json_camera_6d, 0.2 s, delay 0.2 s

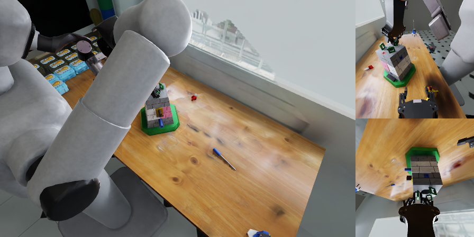R -87 -102 759, 40 50 77, -22 -76 61, 14. L -271 -94 875, 57 81 13, -70 56 -43, 65. Camera 735, 0 -62 -78
{"right": {"position": [-0.087, -0.102, 0.759], "rotation": [-0.889, 0.411, 0.199, -0.217, -0.763, 0.609], "gripper": 0.014}, "left": {"position": [-0.271, -0.094, 0.875], "rotation": [0.421, -0.155, -0.894, -0.705, 0.565, -0.429], "gripper": 0.065}}

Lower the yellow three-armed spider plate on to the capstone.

{"right": {"position": [-0.099, -0.125, 0.725], "rotation": [-0.910, 0.365, 0.199, -0.187, -0.786, 0.590], "gripper": 0.015}, "left": {"position": [-0.310, -0.079, 0.876], "rotation": [0.448, -0.249, -0.858, -0.581, 0.648, -0.492], "gripper": 0.065}}
